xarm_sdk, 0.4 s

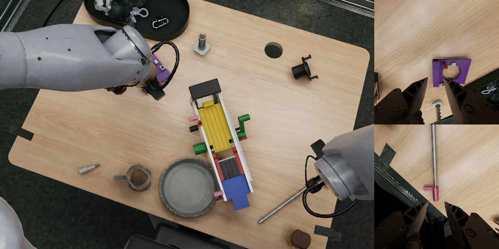R 347 -240 56, 22 -16 -96, 62 79 1, 33. L 427 229 54, 25 -7 -97, 55 83 8, 33. Camera 93 23 937, 27 9 -96, 33 -95 0
right.set_servo_cartesian([346.5, -239.5, 55.8, 179.2, 15.9, 141.6])
right.set_gripper_position(360)
left.set_servo_cartesian([427.3, 229.1, 54.0, 175.1, 14.0, 145.5])
left.set_gripper_position(353)

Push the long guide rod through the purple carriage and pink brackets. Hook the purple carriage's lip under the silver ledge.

right.set_servo_cartesian([350.7, -243.6, 48.1, 179.5, 16.1, 143.3])
right.set_gripper_position(353)
left.set_servo_cartesian([427.5, 229.3, 54.0, 175.0, 14.0, 145.4])
left.set_gripper_position(369)
